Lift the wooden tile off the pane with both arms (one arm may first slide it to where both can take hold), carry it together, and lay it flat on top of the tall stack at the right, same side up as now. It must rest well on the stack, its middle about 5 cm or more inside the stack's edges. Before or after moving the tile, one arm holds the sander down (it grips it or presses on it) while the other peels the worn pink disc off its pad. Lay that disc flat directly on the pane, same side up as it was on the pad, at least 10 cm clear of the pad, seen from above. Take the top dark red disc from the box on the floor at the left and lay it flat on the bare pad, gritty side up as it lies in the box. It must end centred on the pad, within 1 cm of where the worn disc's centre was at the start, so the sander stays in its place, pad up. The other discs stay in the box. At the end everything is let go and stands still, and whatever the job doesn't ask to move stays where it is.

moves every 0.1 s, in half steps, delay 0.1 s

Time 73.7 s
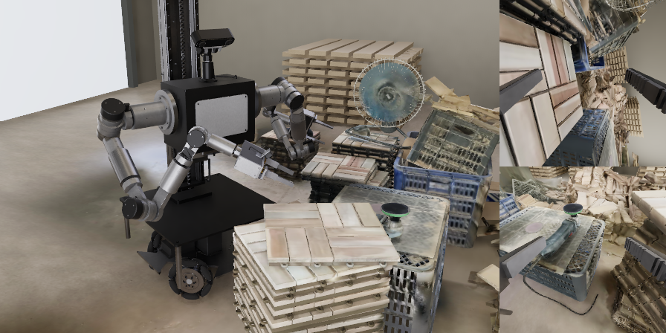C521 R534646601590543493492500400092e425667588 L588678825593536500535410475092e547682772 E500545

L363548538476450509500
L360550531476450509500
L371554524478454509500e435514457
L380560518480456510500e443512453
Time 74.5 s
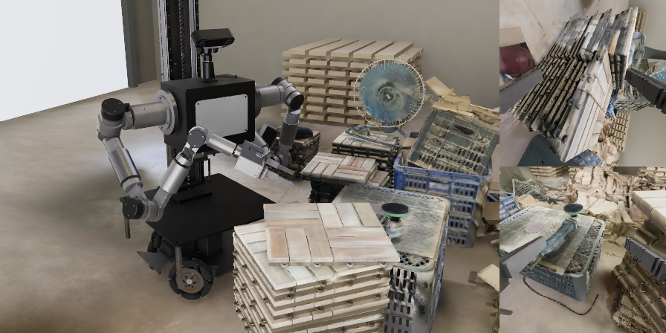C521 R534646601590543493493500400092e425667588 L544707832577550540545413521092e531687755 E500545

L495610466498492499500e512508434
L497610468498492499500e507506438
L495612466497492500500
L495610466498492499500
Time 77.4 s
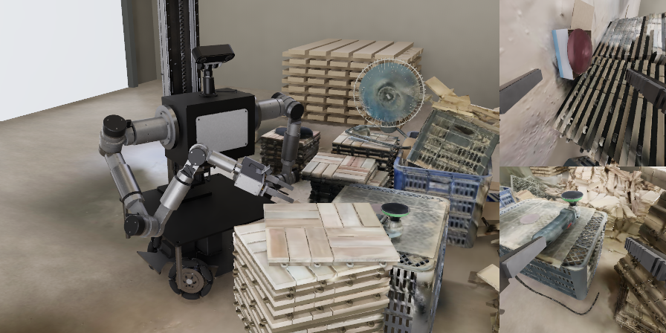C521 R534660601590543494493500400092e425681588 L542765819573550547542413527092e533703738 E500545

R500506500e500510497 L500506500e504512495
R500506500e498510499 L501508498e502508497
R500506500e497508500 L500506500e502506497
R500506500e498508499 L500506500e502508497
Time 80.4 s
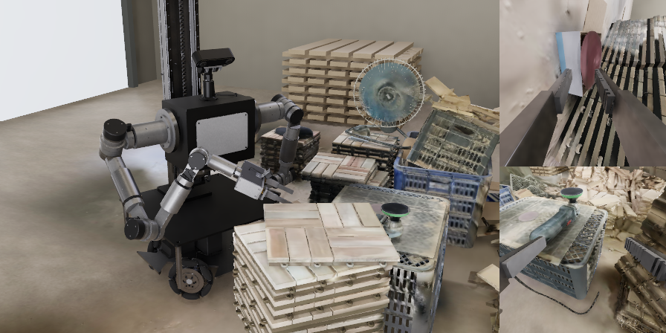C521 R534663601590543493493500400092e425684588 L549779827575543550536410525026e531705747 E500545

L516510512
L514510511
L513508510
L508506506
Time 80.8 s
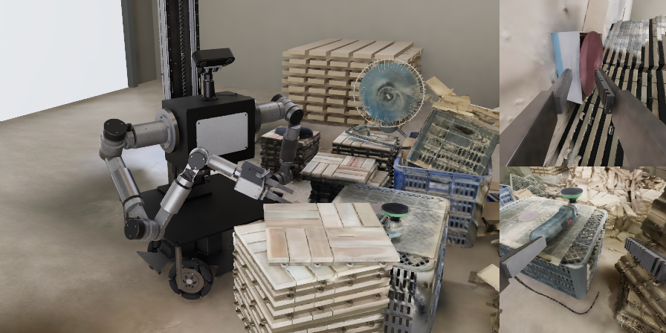C521 R534663601590543493493500400092e425684588 L552780830575543550536410525026e531705750 E500545

L505504504
L503502502
hold
hold
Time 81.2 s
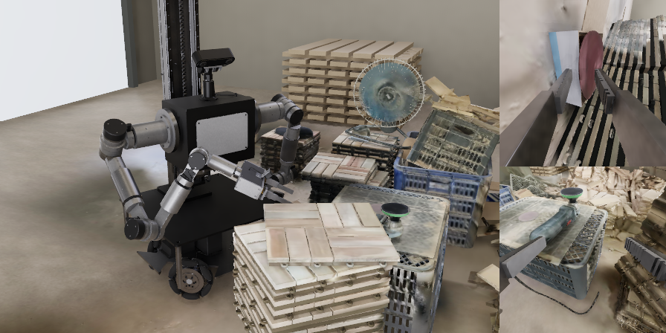C521 R534663601590543493493500400092e425684588 L553781831575543550536410524026e532705750 E500545

hold
L500502500501500498476
L500502500501500498476
L500502500500500500486
hold
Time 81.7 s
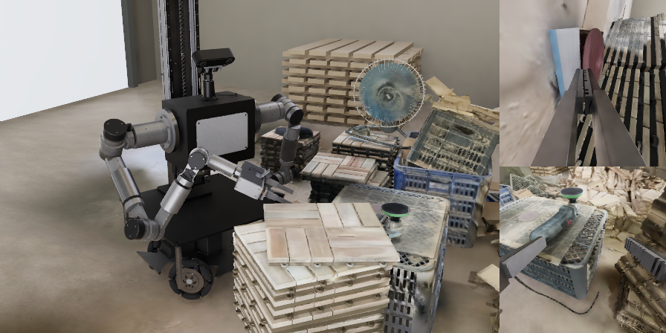C521 R534663601590543493493500400092e425684588 L554781831575543550536410524000e532705751 E500545

hold
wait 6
L500496500
L497492500
L498484499
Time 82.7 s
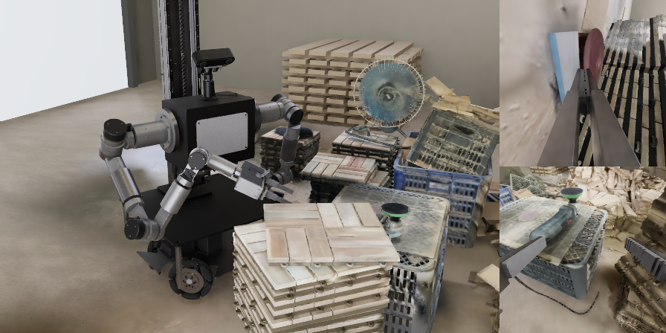C521 R534663601590543493493500400092e425684588 L553781831575543550536410524000e532705750 E500545

L501476498
L496464495
L489456492
L486452489
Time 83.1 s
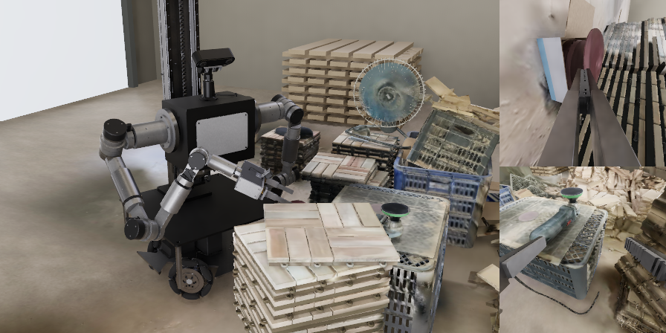C521 R534663601590543493493500400092e425684588 L552772831575542551535409523000e534705747 E500545

L484450488
L487464490
L494480495
L498492496
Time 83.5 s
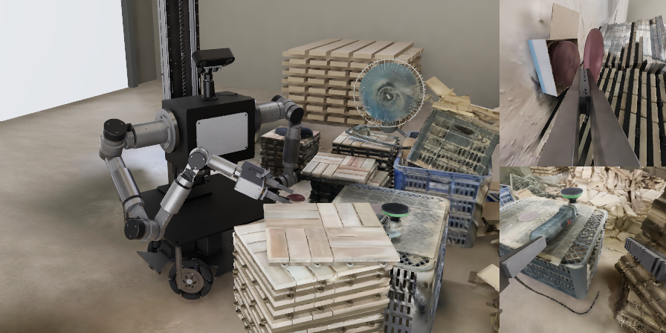C521 R534663601590543493493500400092e425684588 L549764829575543551536410523000e536706743 E500545

hold
hold
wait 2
R500486500e497488500 L500486500e499488502
R500472500e497474500 L500472500e499474502
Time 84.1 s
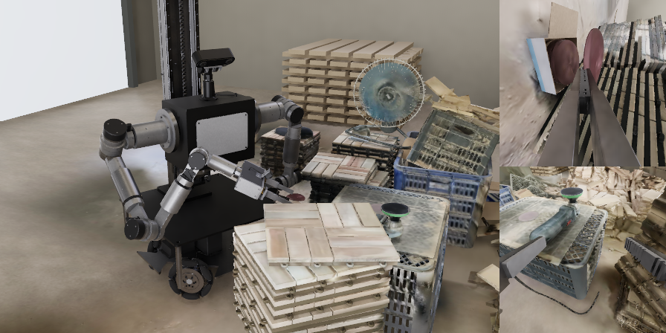C521 R534663601590543493493500400092e425684588 L549763829575543551536410523000e536705743 E500545

R500464500e497466500 L500464500e499466502
R500464500e497466500 L500466500e499466502
R500466500e497466500 L500466500e499466502
R500466500e497466500 L500464500e499466502
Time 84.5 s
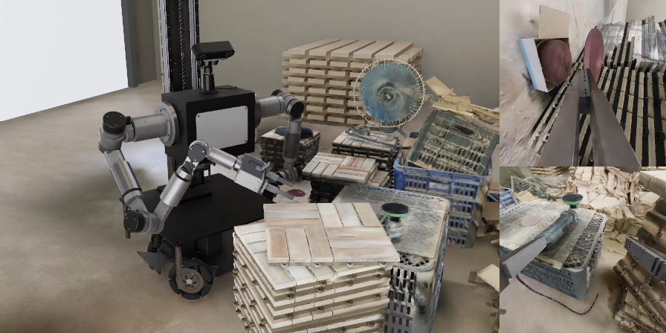C521 R534656601590543493493500400092e425677588 L549757829575543551536410523000e536699743 E500545

R500464500e498466499 L500464500e500466500
R500464500e498466499 L500464500e497466500
R500464500e497466500 L500464500e497466500
R500464500e497466500 L500464500e499464502
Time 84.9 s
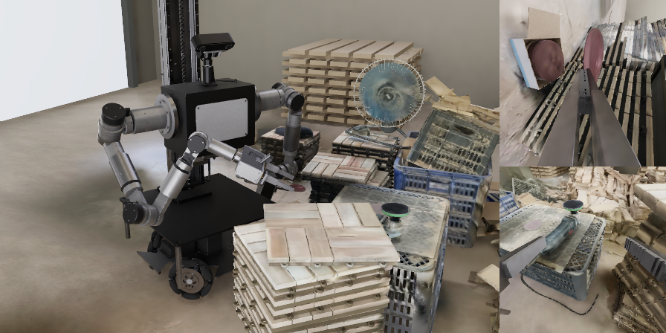C521 R534649601590543494493500400092e425670589 L549749829575543550536410523000e536691743 E500545

R500464500e498466499 L500464500e499466502
R500464500e498466499 L500464500e499466502
R500464500e497466500 L500466500e499466502
R500464500e497466500 L500464500e499466502
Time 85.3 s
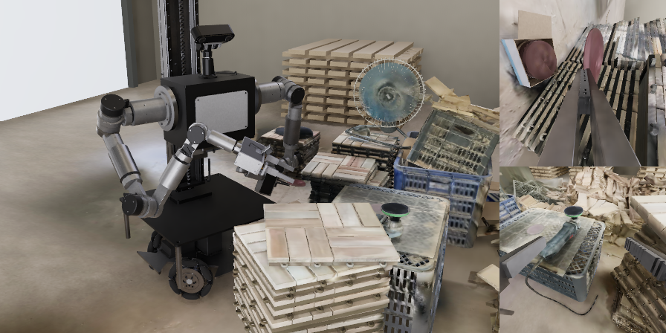C521 R534642601590543494493500400092e425664589 L549743829575543550536410523000e536685743 E500545

R500474500e498476499 L499474502e499476502
R500488500e498490499 L500490500e497490500
Re497498500 L500498500e497496500
Re496500502 Le499496502
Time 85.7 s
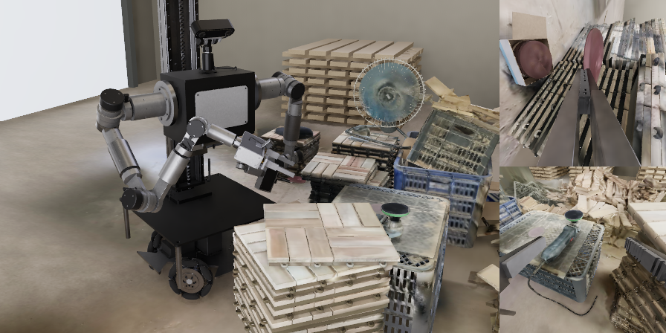C521 R534639601590543493493500400092e425660588 L549739829575543550536410523000e536681743 E500545

Re496500502 Le499496502
Re494500501 Le499496502
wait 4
L498486503
L495474506
L489446514502498497500
L485420524504496495500
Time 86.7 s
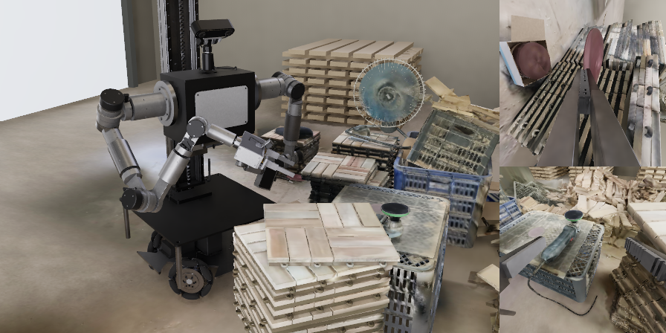C521 R534639601590543493493500400092e425660588 L548734830575542551535409524000e536681743 E500545

L482400531504496495500
L478386533504496495500
L478382536505496496500e473496513
L479384534505498496500e465496517
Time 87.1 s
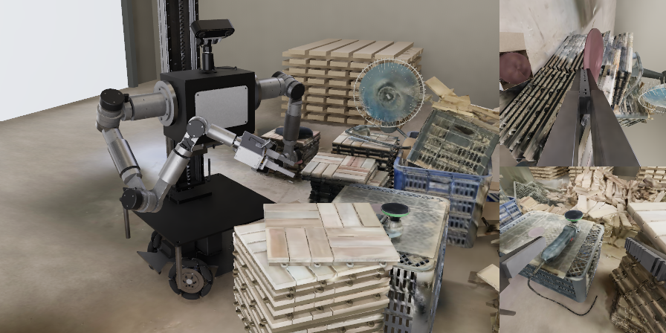C521 R534639601590543493493500400092e425660588 L544712836575538554530408523000e535681745 E500545

L502396521505502496500
L525408513504504495500
L562428497504510495500
L594446480505516496500
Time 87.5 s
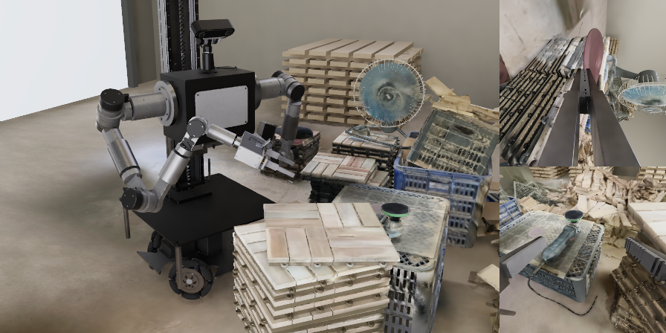C521 R534639601590543493493500400092e425660588 L548689841578533554528406519000e534681748 E500545

L613456469504518495500
L622462466502520494500e546498479
L625464463502520494500e543496479
L621464461504520495500
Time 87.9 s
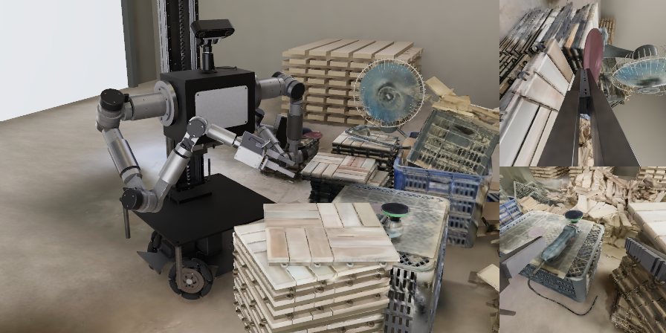C521 R534639601590543493493500400092e425660588 L575680833586529541526404513000e543681747 E500545

L614464448501524496500
L606466434501526496500
L594470418501528498500
L586470404500528500500
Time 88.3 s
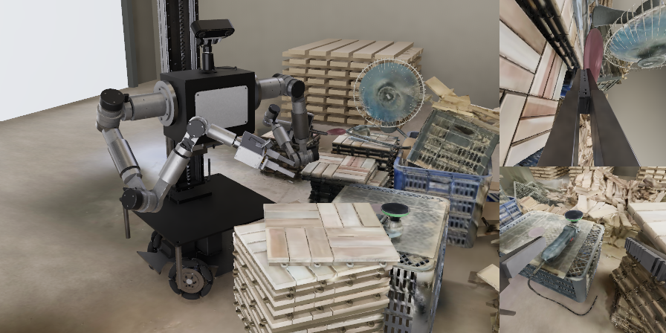C521 R534639601590543493493500400092e425660588 L595674822593527527526404507000e552679743 E500545

L582470399501530498500e511494461
L580472395500532500500e506494462
L577474393500530500500
L579472394500530500500
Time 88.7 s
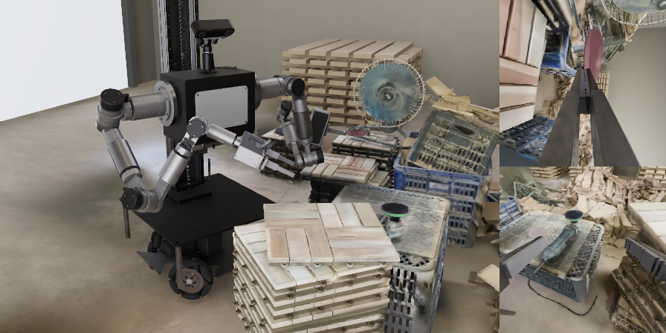C521 R534639601590543493493500400092e425660588 L616667797596526502526404500000e557678736 E500545

L580472395498532499500
L579470394498532499500
L574472393500530500500e516488475
L570474393502530501500e511490476
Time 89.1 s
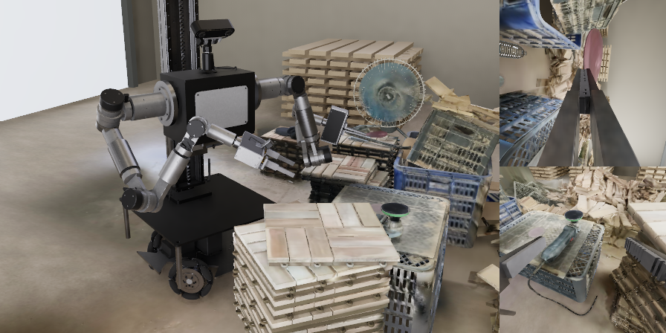C521 R534639601590543493493500400092e425660588 L631662776595526481526403495000e563675731 E500545

L548482386503534502500
L527488380503536502500
L504494374505536504500
L488498369508538503500
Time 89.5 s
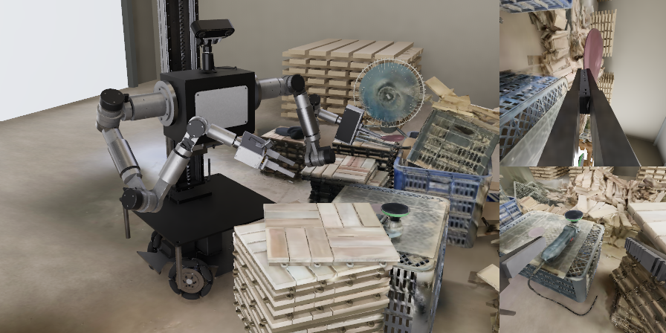C521 R534639601590543493493500400092e425660588 L640658751586528458525404486000e565673726 E500545

L482502367506540505500
L479502367506540505500
L479502367508538503500
L478502366508538503500
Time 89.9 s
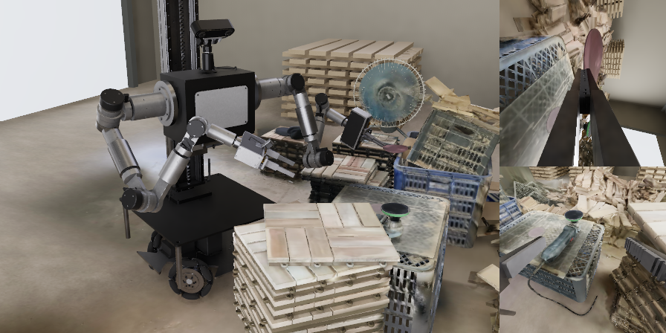C521 R534639601590543493493500400092e425660588 L636659721569534436522406473000e563672718 E500545

L478502366506538505500
L478502369506538505500
L478502369506540505500
L478502366508540506500
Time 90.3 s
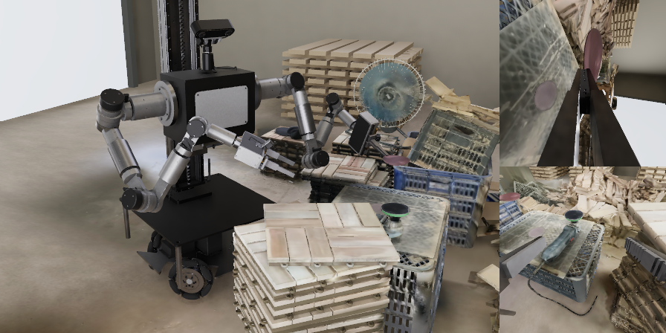C521 R534639601590543493493500400092e425660588 L632659692547540421515408463000e561669709 E500545

L479502367509538504500
L478500369508538503500
L478500369506540505500
L478502369506540505500
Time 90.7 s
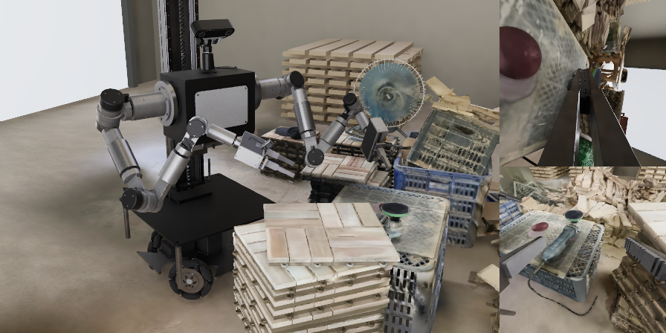C521 R534639601590543493493500400092e425660588 L626661659516547413505412453000e564664701 E500545

L478500372508538503500
L478500372508536503500
L481504388506528502500
L483508405503522502500e521478486
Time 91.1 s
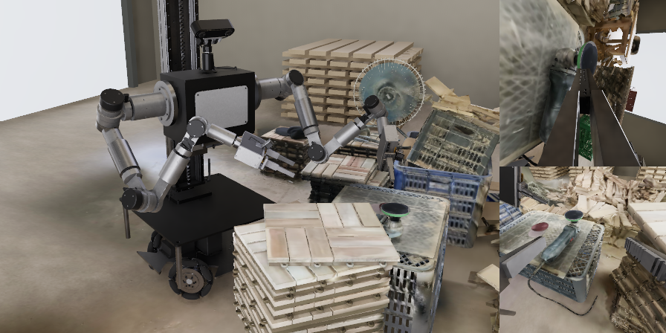C521 R534638601590543493493500400092e425660588 L621662632492552415494414449000e568658696 E500545

L487510430502514501500e510488493
L490512453502506501500
L496508472
L496504485
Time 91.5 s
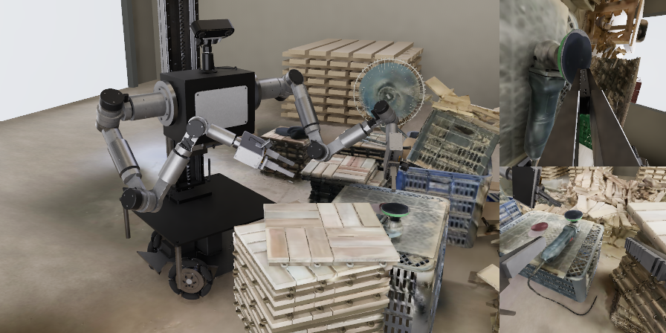C521 R534638601590543493492500400092e425660588 L619664620485552416492415448000e570656693 E500545

L499502494
hold
hold
hold
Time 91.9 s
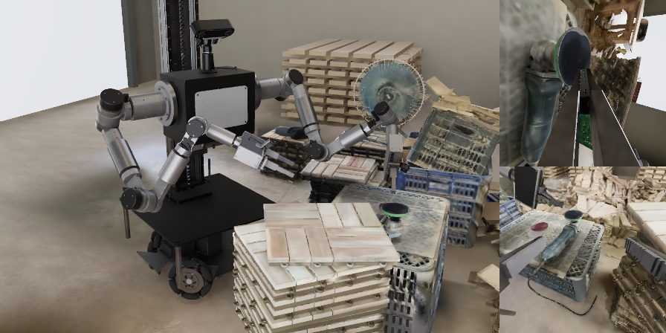C521 R534638601590543493492500400092e424660588 L619665619485552416492415448000e570656693 E500545

L504500508507500498540
L508500516511500496540
L519504534525498493540
L529508551538498493540
L538508566546498489540
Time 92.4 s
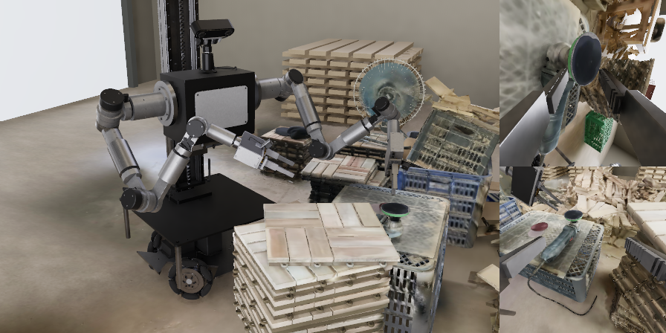C521 R534638601590543493492500400092e424660588 L622666626488567427488426434047e575652693 E500545

L542510574552498486540
L540520570548498489533
L537530565543496489520
L533544559540496490508
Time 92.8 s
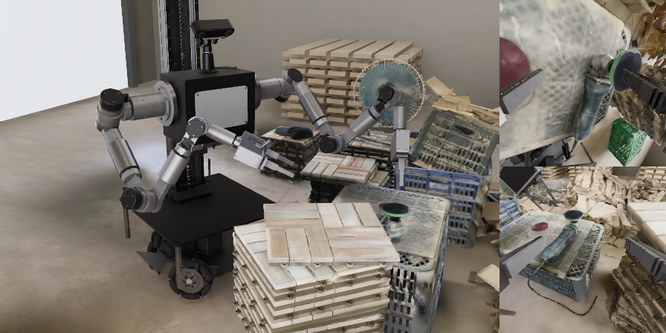C521 R534638601590543493492500400092e424660588 L631671641496590456484456412091e585646695 E500545

L530552554539498491500
L528556553536498492500
L528558553536498492500
L524550548533498492500
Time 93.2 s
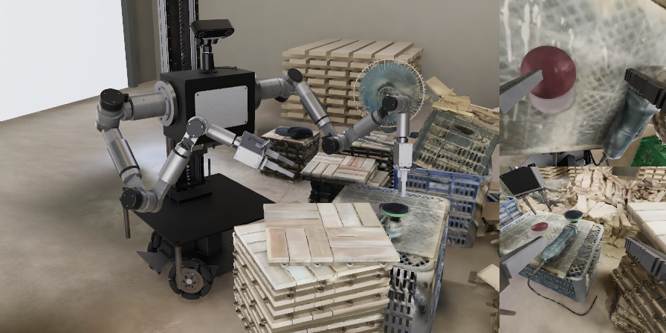C521 R534638601590543493492500400092e424660588 L636681651502598480483480403091e588646698 E500545

L522544541528500493500
L514530528518500496500
L510516517511498498500
L504506508
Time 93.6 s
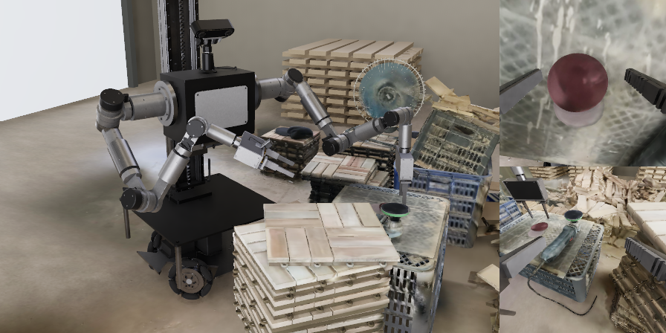C521 R534638601590543493492500400092e425660588 L640690659506600498484499401091e590646700 E500545

hold
hold
hold
L503506500
L504512501
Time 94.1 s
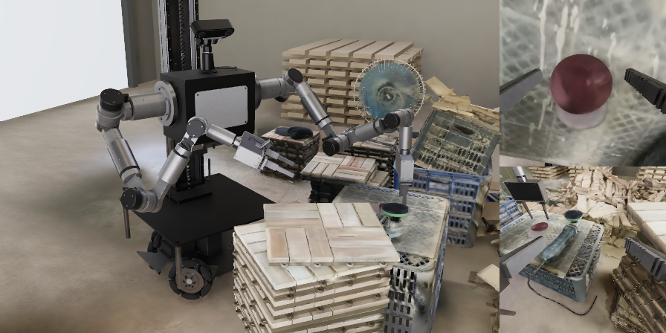C521 R534638601590543493492500400092e425660588 L640691659506600499484500401091e590646700 E500545

L504522501
L506530502
L504524501
L502518501
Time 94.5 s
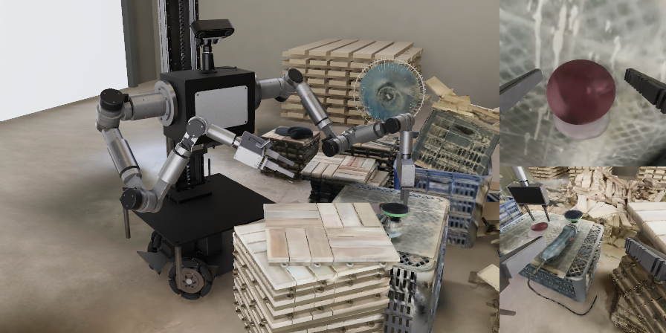C521 R534638601590543493492500400092e425660588 L641695659507600499484500401091e589648701 E500545

L500512500
L500506500
hold
hold
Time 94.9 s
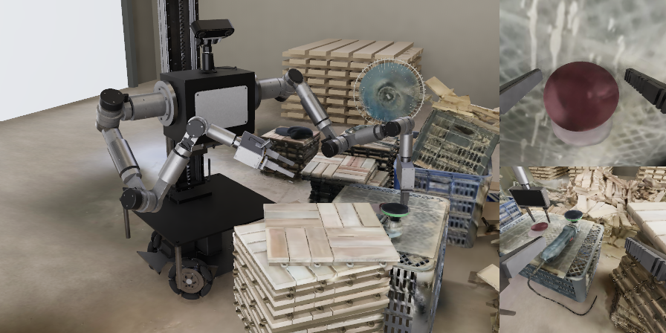C521 R534638601590543493492500400092e425660588 L642697659507600499484500401091e589649702 E500545

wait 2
L500502503
L501506506
L500508503
L499510502
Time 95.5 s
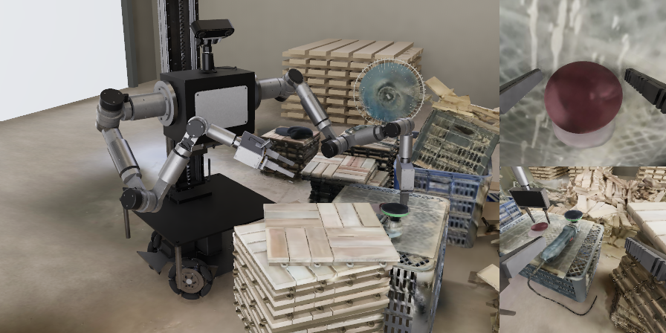C521 R534638601590543493492500400092e425660588 L642699660506600499484500401091e589649702 E500545

L494508501
L492504501
L489502502
L486500502
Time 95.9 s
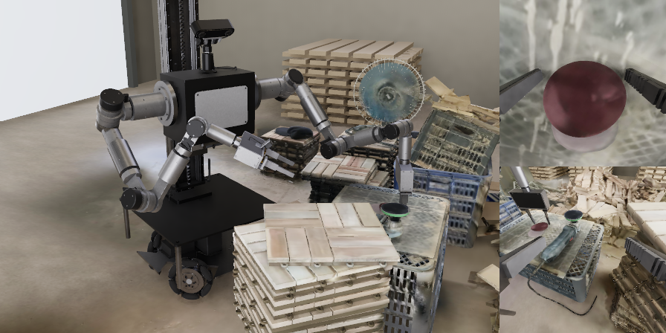C521 R534638601590543493492500400092e425660588 L641700660507600499484500401091e588651703 E500545

L489498502
L492500501
L496500502
hold
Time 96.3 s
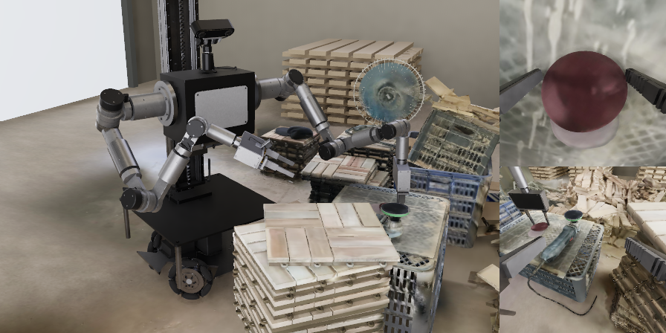C521 R534638601590543493492500400092e425660588 L639700661507600499484500401091e587652703 E500545

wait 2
L498498499
L494498498
L491498498
L491498498
L490500500
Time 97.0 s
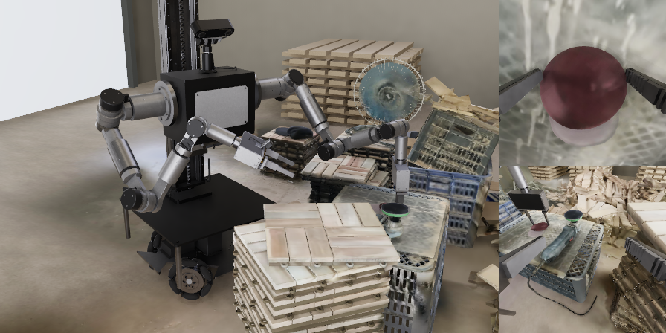C521 R534638601590543493492500400092e425660588 L637700660507600499484500401091e586653703 E500545

L487500500
L486498502
L486498502
L489500502
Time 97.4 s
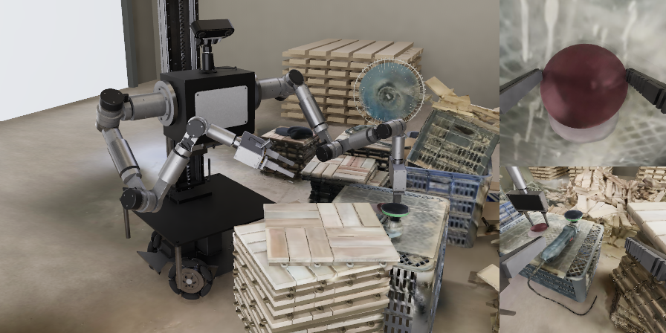C521 R534638601590543493492500400092e425660588 L635700661507600499484500401092e584654703 E500545

L492500501
L496498499
L500498500
hold
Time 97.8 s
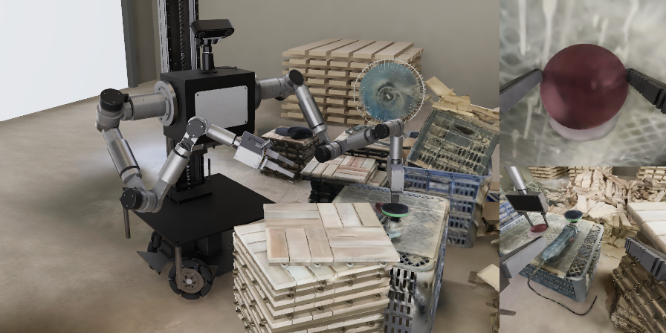C521 R534638601590543493492500400092e425660588 L634700661507600499484500401092e583655703 E500545

hold
L498500499500500500488
L500500500500500500488
L500498500500500500490
L500498500500500500490
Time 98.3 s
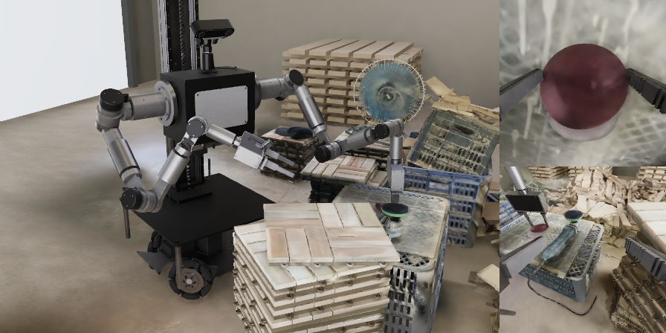C521 R534638601590543493492500400092e425660588 L633700661507600499484500401090e583655703 E500545

L500500500500500500490
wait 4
L500496500
L500492500
L500490500
L500488500
L500486500
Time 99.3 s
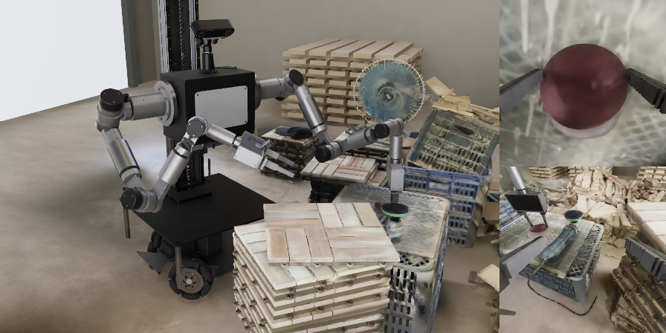C521 R534638601590543493492500400092e425660588 L633699661506600499484500401090e584655703 E500545

L500486500
L500490500
L500492500
L500494500
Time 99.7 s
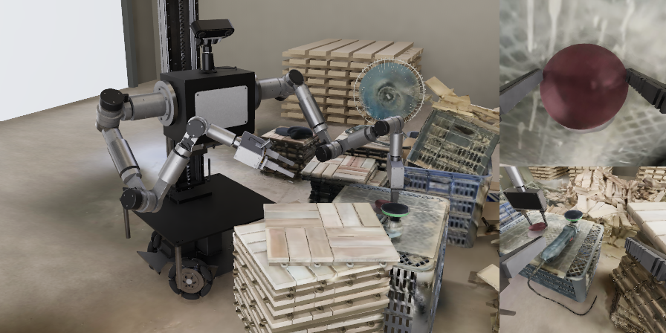C521 R534638601590543493492500400092e425660588 L633697661506600499484500401090e584654702 E500545

hold
hold
hold
L500494497500502500490
L500490497
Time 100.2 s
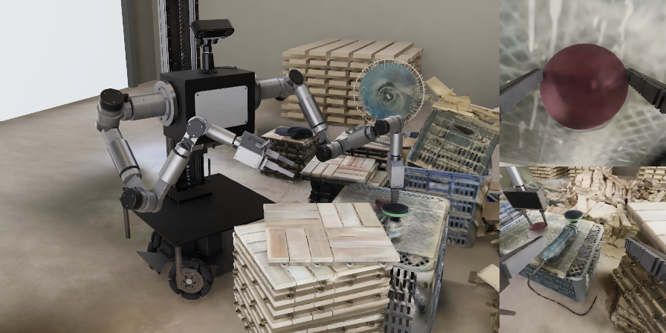C521 R534638601590543493492500400092e425660588 L633696661506600499484500401090e584653702 E500545

L499480494498504499490
L498470489498506499490
L496462482501510498490
L495456479501512498490
